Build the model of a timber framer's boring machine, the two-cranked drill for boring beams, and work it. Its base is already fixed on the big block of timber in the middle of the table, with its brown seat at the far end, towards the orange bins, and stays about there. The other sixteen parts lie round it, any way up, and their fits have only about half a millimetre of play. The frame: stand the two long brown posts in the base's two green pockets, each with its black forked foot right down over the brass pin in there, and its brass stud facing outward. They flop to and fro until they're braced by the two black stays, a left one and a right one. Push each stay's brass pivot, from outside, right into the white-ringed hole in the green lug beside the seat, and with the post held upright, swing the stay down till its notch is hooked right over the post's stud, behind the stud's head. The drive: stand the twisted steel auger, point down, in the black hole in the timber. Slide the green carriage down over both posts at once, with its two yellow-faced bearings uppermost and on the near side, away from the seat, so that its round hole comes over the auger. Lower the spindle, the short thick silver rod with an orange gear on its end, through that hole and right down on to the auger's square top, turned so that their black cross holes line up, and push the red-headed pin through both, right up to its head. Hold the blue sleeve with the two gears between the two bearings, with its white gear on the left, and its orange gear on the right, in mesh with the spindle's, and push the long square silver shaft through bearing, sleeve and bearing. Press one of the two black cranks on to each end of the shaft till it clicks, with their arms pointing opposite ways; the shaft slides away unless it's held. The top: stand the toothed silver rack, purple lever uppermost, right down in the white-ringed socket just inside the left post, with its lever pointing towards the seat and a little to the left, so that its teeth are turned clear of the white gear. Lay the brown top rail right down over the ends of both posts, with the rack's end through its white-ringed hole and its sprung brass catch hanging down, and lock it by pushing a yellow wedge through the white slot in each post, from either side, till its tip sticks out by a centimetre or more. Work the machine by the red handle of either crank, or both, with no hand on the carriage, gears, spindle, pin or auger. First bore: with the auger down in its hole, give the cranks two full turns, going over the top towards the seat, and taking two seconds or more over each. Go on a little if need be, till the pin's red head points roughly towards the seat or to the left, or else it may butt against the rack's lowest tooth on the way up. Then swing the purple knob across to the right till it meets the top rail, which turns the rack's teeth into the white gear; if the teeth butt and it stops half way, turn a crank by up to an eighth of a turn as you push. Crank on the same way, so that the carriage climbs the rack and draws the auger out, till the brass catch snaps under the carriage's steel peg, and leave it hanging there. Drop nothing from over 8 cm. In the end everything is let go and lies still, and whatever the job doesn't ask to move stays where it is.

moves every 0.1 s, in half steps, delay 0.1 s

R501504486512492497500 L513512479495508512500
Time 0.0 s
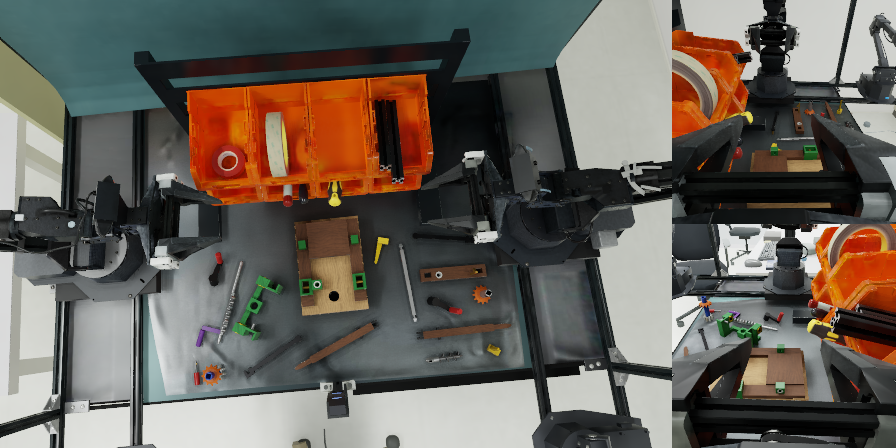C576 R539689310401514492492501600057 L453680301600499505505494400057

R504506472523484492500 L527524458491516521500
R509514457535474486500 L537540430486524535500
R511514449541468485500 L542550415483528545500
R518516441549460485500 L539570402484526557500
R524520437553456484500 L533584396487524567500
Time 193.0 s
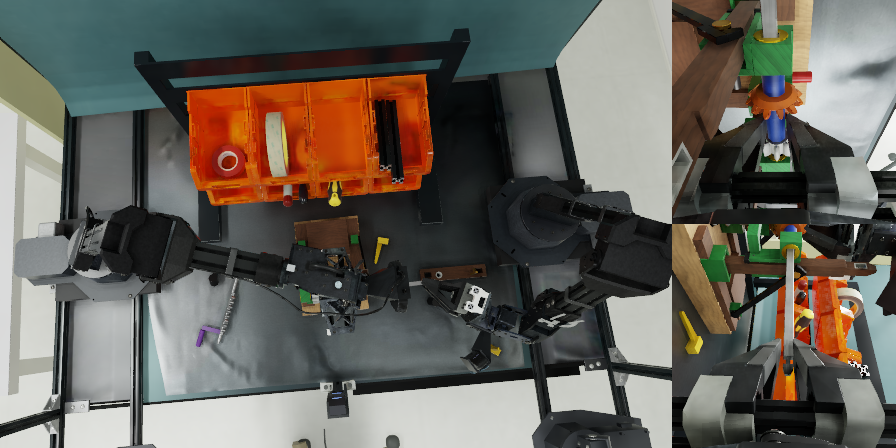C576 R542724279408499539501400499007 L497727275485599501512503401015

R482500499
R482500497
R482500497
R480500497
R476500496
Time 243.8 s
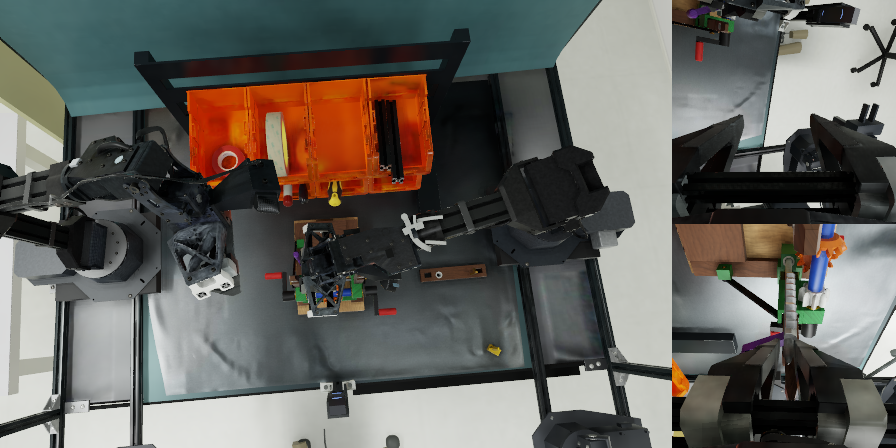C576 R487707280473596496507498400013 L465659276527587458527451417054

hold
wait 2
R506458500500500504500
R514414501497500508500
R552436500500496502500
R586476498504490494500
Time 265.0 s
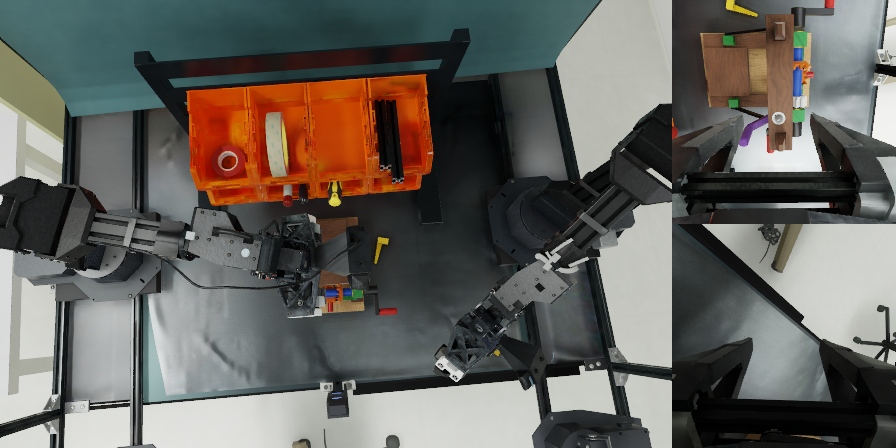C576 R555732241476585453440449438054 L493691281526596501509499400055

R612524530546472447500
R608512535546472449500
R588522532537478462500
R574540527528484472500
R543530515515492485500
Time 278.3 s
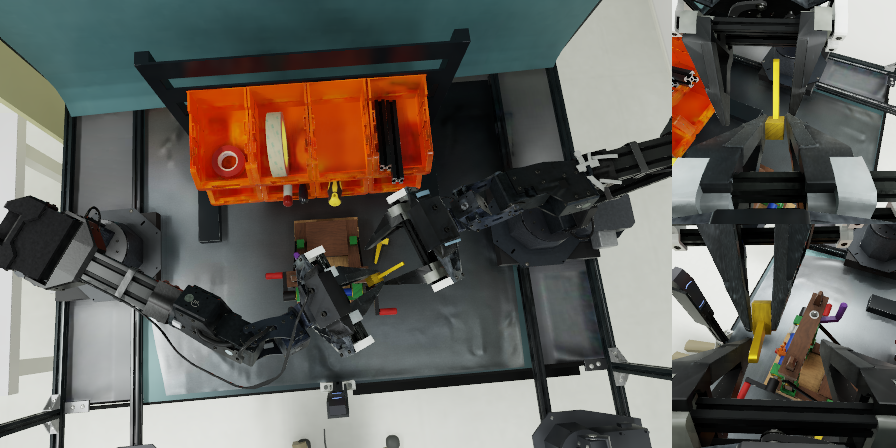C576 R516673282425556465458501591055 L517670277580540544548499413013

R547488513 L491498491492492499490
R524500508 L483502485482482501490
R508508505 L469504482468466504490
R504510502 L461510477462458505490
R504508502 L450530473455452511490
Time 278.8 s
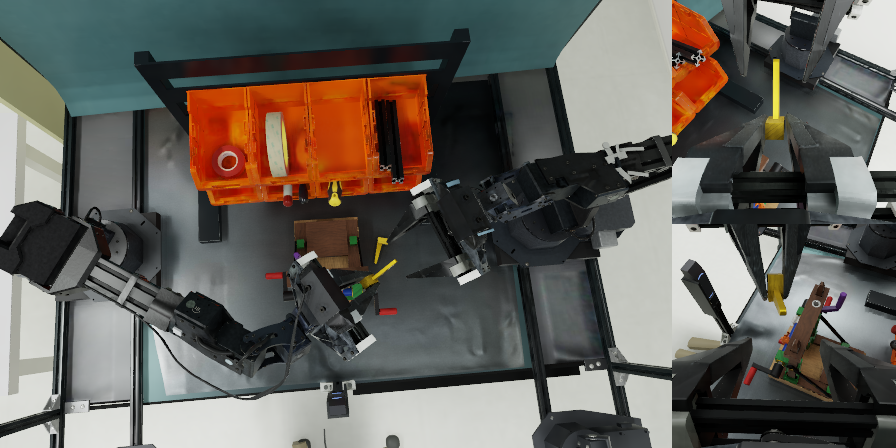C576 R523670284425555464458501591055 L514671276573547550561489421013

R502508502 L442550468449448515490
R502506502 L435572457448446521490
L433584455450444527490
L427594447454444531490
L422598445456444535490
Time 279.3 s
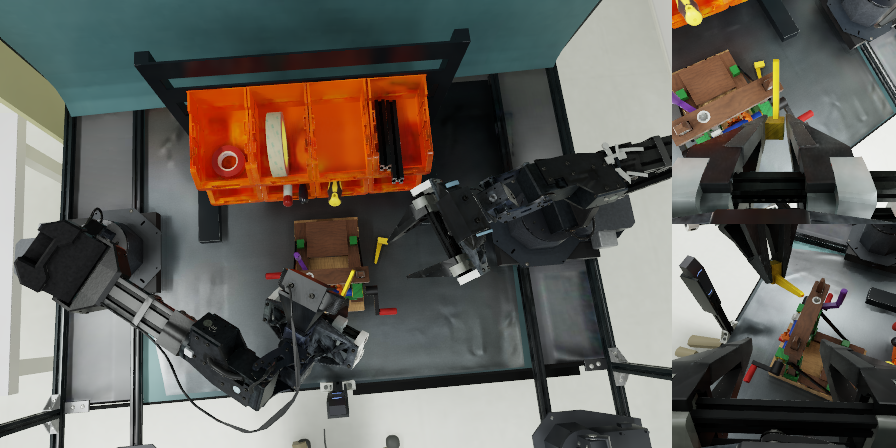C576 R524671284425556464458501591055 L501684269542574552589476462013

L418590444461444537490
L415582446465444540490
L431558485476456532490
L448536523484470525490
L472518532493484516490
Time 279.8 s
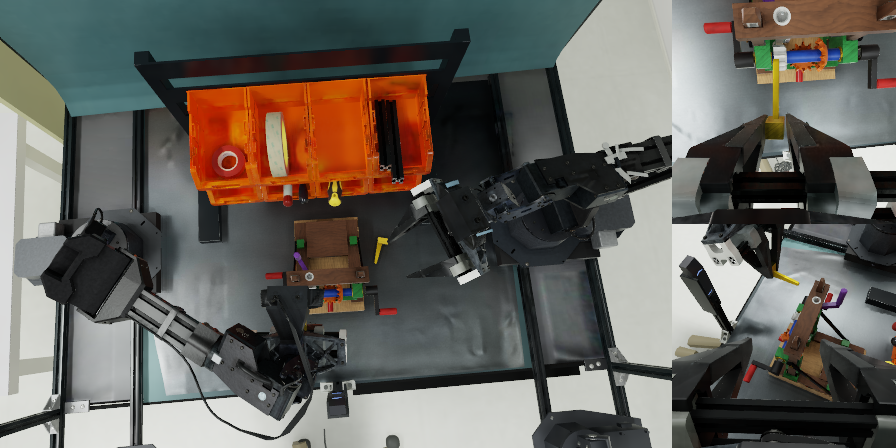C576 R524671284425556465458501591055 L485702260503592539600495503013

L482498525498490506490
L485488511
L486488503
L486488501
L488486501
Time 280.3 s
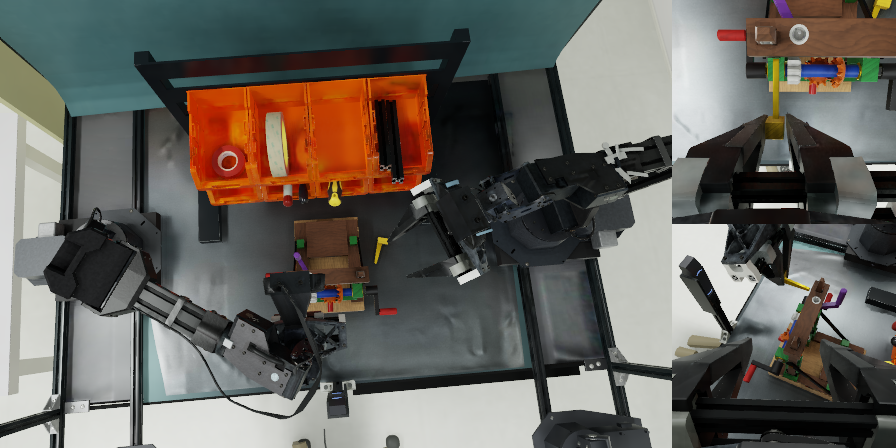C576 R524671284425556465458501591055 L484704264497592538600500509013

L490490501
L492494499
L496498498
hold
hold
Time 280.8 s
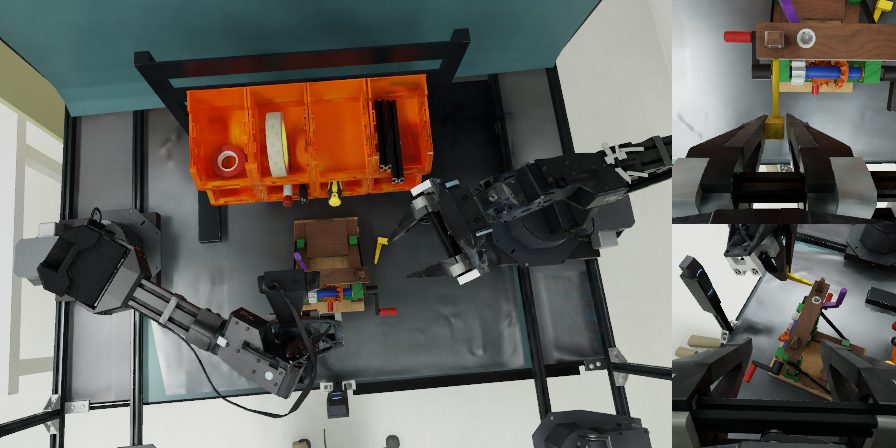C576 R524671284425556465458501591055 L483703264497593538600499510013

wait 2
L500500504500500498490
L501500510500502494490
L501498510
L501500510
L501500510
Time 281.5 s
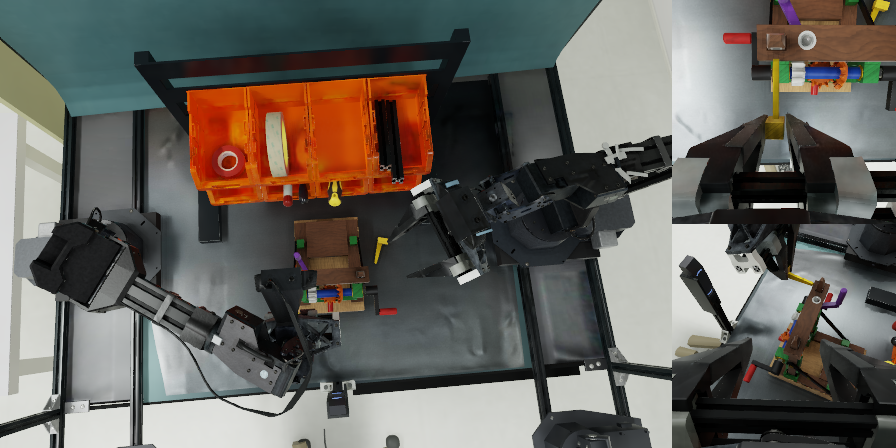C576 R524671284425556465458501591055 L482703264499593537600497509013

L501500510
L503502510
L503500510
L503502512
L503500512
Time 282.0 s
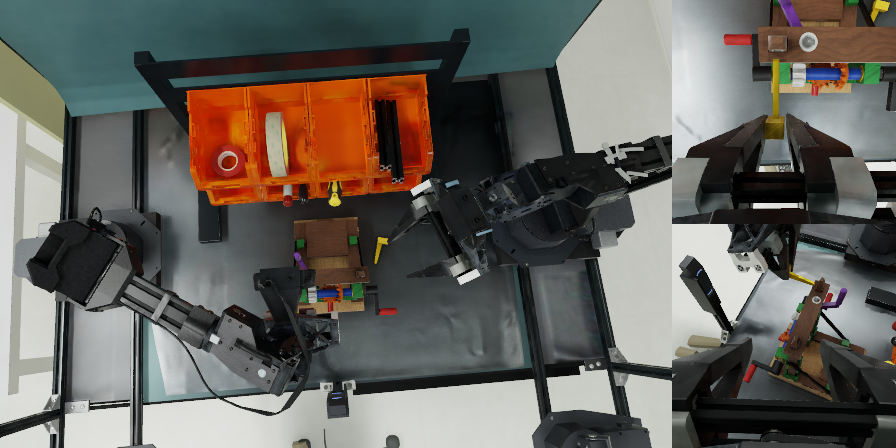C576 R524671284425556465458501591055 L482703265500593537600497508013

L503500514
L503500514
L505500514
L505502514
L505502514
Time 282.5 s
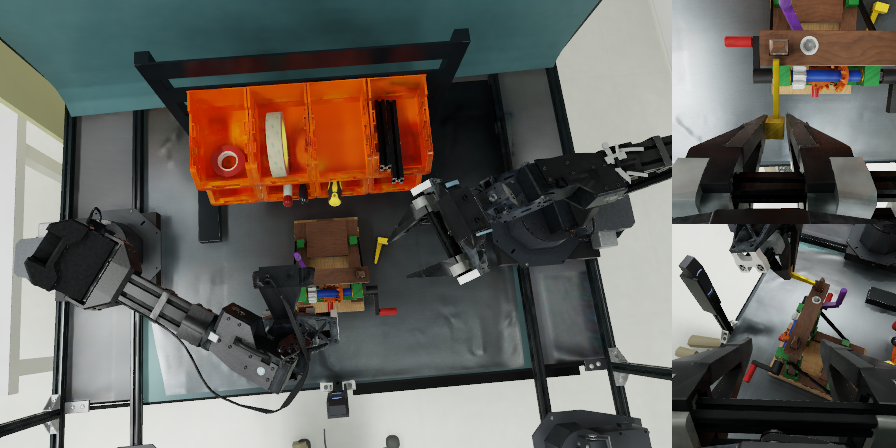C576 R524671284425556465458501591055 L482703265500593537600497509013

L505500512
L505500510
L505500510
L503500510
L503500508
L502500504
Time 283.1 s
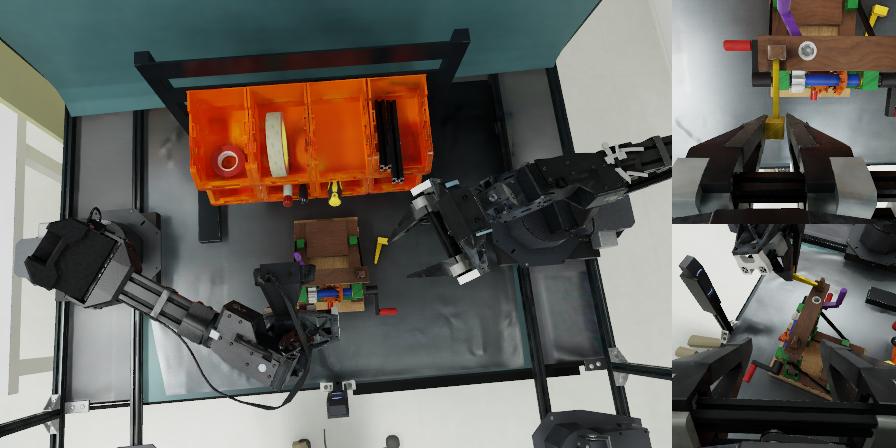C576 R524671284425556465458501591055 L482703266500593538600497509013

hold
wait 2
L500502506500500502490
L499502510
L499502516
L499502516
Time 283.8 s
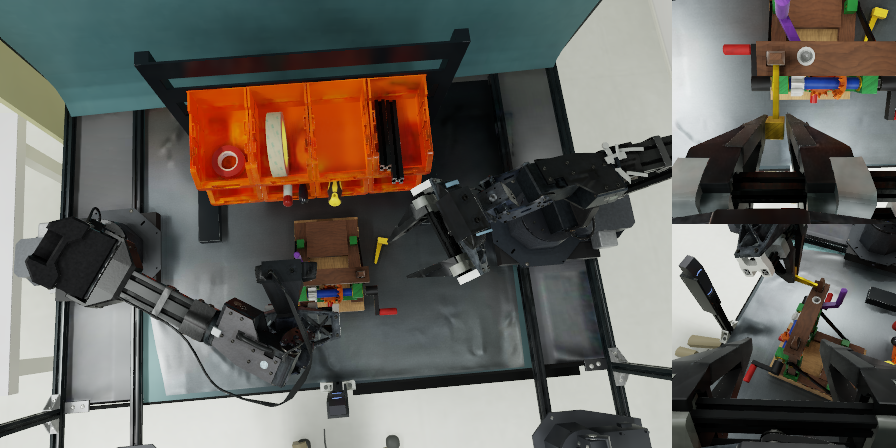C576 R524671284425556465458501591055 L482703268499593538600497508013

L499502516
L499502514
L499502516
L497502516
L497502518
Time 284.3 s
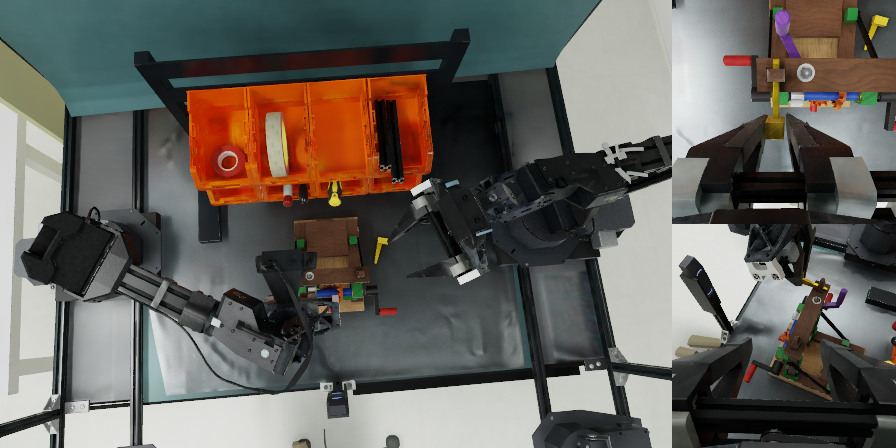C576 R524671284425556465458501591055 L482703271499593538600498509013

L499502518
L499502518
L499502512
L500504506
L500502504
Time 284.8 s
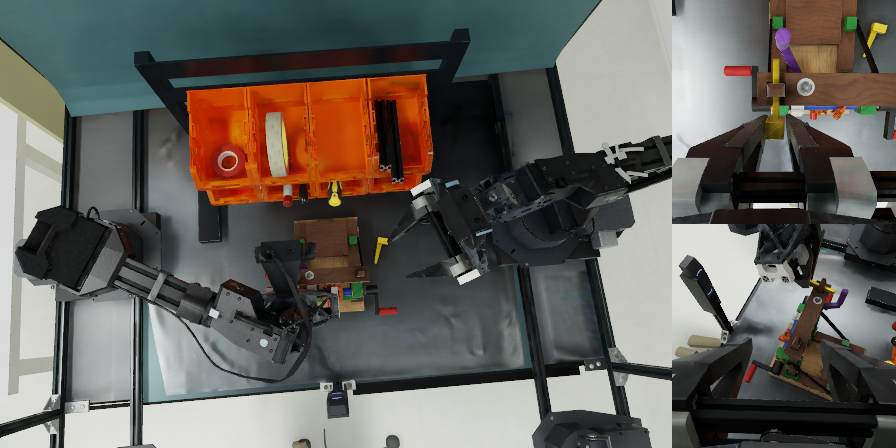C576 R524671284425556465458501591055 L482703274499593537600497508013

L500502504
L500504504
L500502504
L500504504
hold
hold
hold
L500500500
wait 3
L500500500500500500514
L500500500500500500510
L500502500500500500507
L500500496
L501500492
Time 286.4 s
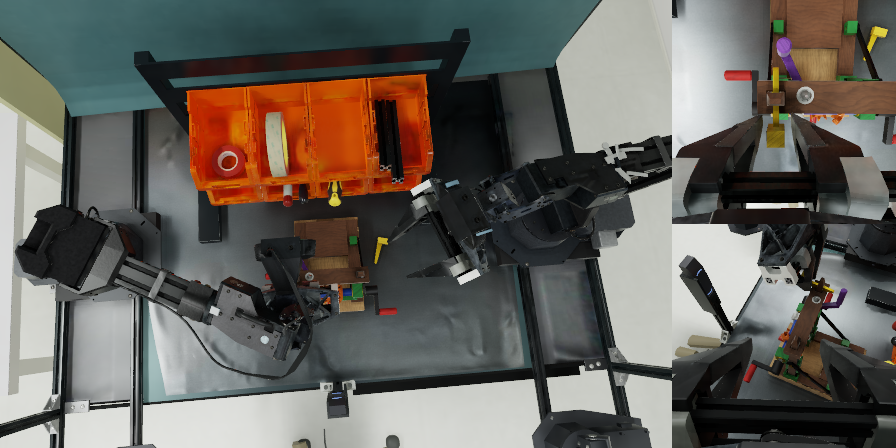C576 R524671284425556465458501591055 L482703275499593538600498509022

L501500492
R502524500496502500500 L501490488
R504548500490504499500 L501478480
R510582507484510497500 L502462476500502500533
R515596515482514497500 L502456476500502500533
R522616528482522497500 L503472484500502500521
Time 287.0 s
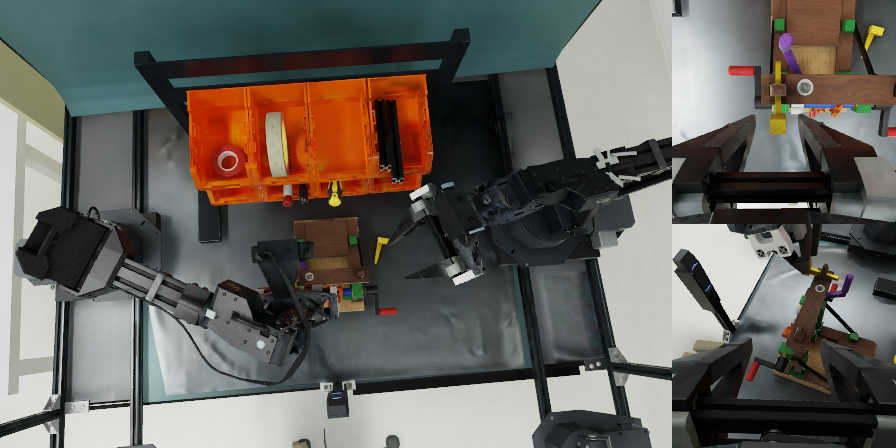C576 R524681285424554464461507592055 L481698274499593538600497509042

R530626536482526497500 L503488488500502500505
R532636536486526493500 L505500492
R532644534491526489500 L503502492
R528646534499524486500 L505504492
R526648534505522480500 L503504492
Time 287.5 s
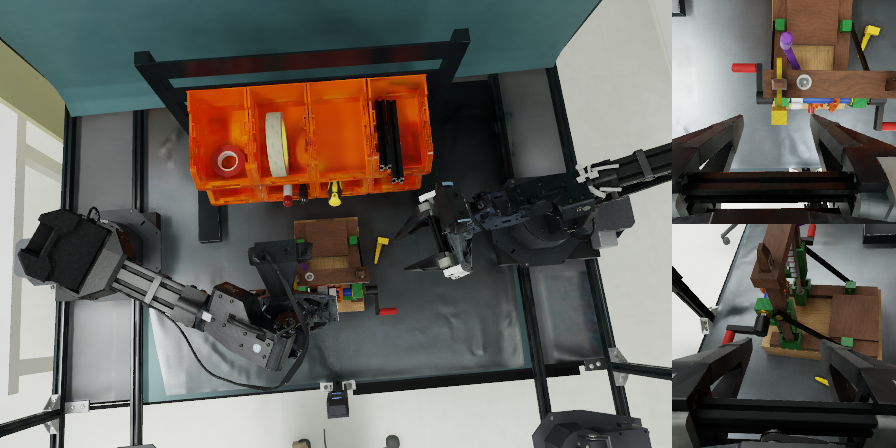C576 R529709292420554473480518596055 L481695273499593538600497510055

R530648536512522477500 L504502494
R535644540518520477500 L502502496
R545636547524520476500
R551624552528518478500
R527596542519514483500
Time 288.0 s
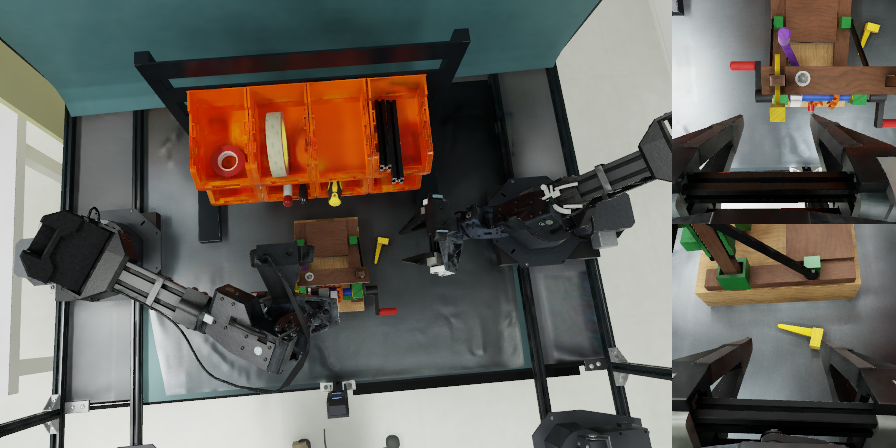C576 R535738301426567493499509600055 L482696272499593538600497509055

R502570528511508489500
R499540514504502494500
R499518508
R502506500
R504506500
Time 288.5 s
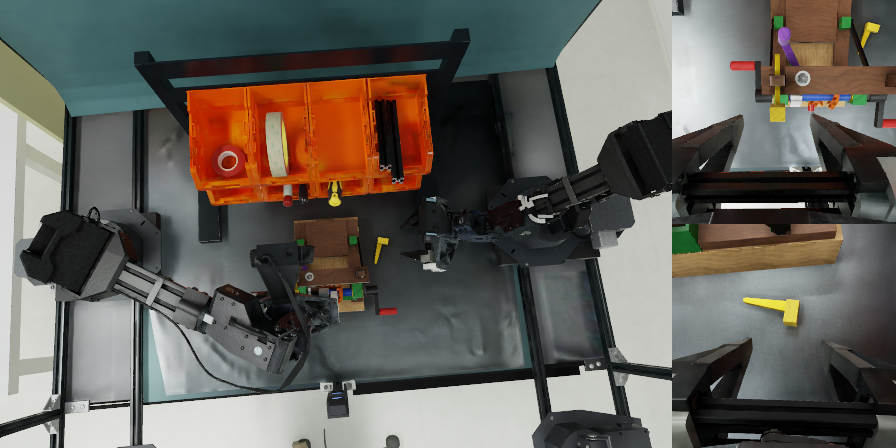C576 R536749306430571501505503600055 L482696272499593538600497509055

R504504500
R504504500
R504504500
R504504500
R504502500
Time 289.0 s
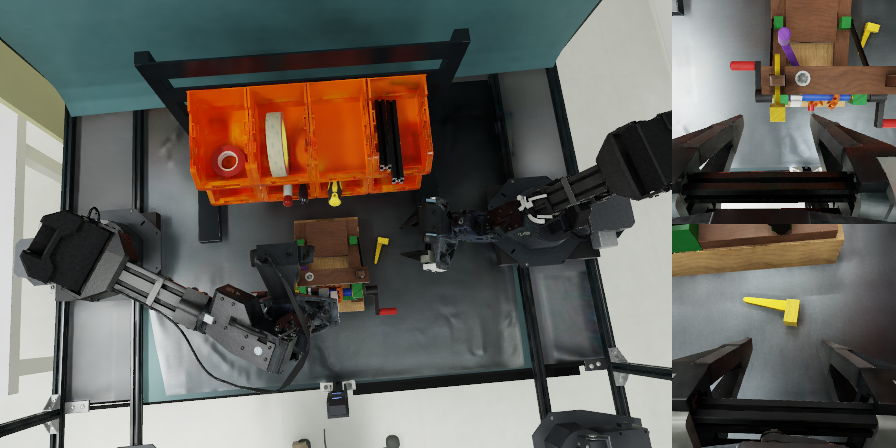C576 R536750306430571501504503600055 L482696272499593538600497509055

hold
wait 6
R486512501500500500472
R470524502500500502472
R460532501500500502484
R456530501
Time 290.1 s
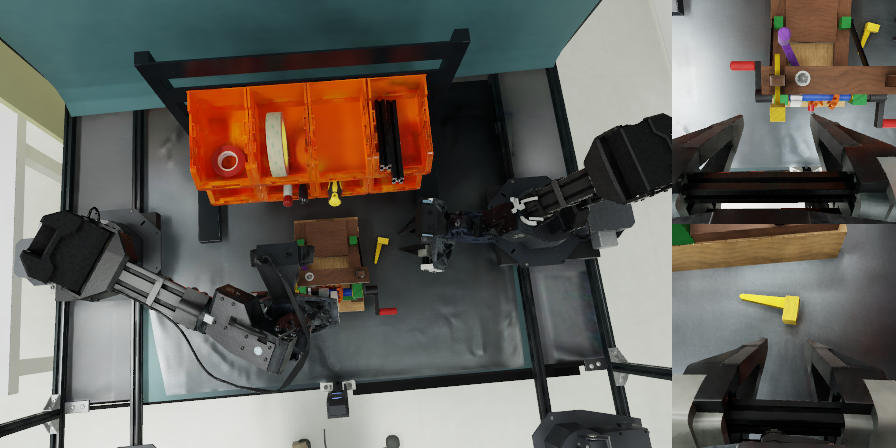C576 R535753306431572501504503600029 L482696272499593538600497509055

R462524497
R468518498
R476512498
R480506499
R486502501
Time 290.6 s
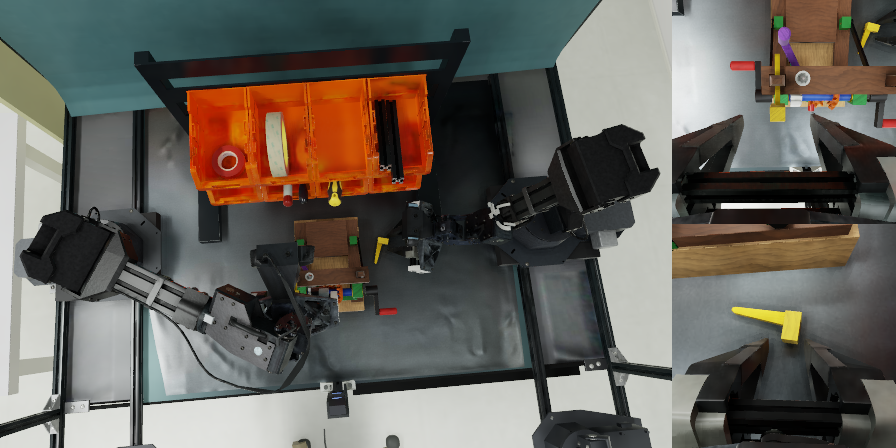C576 R529758306431572501503502600028 L482696272499593538600497509055

R488500501
R492500501
R494500502
R492498501
R494500500
